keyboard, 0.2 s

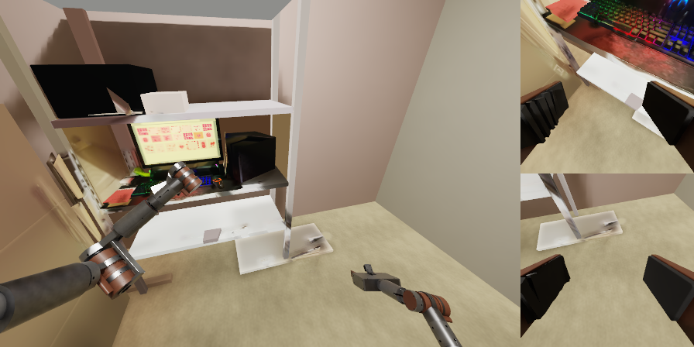R 455 804 506, -1 68 73, 100 2 0, 72. L -422 459 661, -50 72 48, 68 -1 73, 72. Base. Camera 565, -1 47 88, 100 2 0

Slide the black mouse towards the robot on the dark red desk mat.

B 9 -3 -0.6
